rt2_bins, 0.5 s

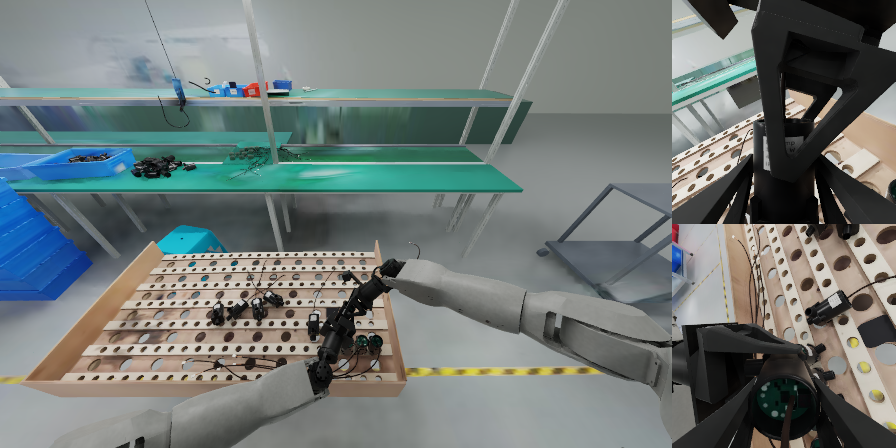R 535 17 228, -25 68 -69, 82 -23 -52, 44. L 531 27 212, 92 -37 -14, -39 -87 -29, 52. Base. Camera 157 59 927, 77 0 -64, 0 -100 0

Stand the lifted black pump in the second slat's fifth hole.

0 131 121 122 120 119 134 162 106 138 141 125 123 129 51 128 128 128
